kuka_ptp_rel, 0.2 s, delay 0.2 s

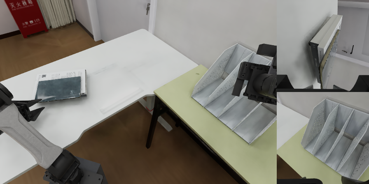R joints 0 72 72 -40 0 1, 343 -249 284, 78 0 -63, -1 -100 -1, 74. L joints 78 122 53 12 66 -44, 236 547 62, 94 2 -35, 34 16 93, 42. Camera -119 -4 716, 64 17 -75, 27 -96 2

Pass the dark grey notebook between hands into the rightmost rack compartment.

L: PTP_REL {A1 -0.07, A2 0.02, A3 0.06, A4 0.09, A5 -0.04, A6 -0.12}
L: GRIP(42.3)
